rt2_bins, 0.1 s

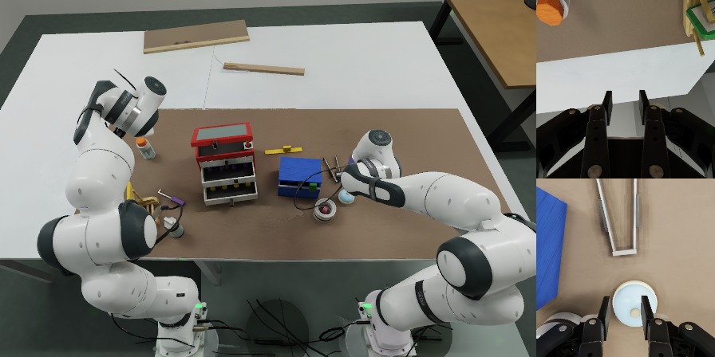R 459 -266 87, 12 5 -99, 10 -99 -4, 34. L 546 614 279, 4 68 -73, -99 13 7, 33. Camera -143 49 1130, 51 0 -86, 0 -100 -1

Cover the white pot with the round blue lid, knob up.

0 125 127 129 128 130 128 155 128 128 128 128 128 128 157
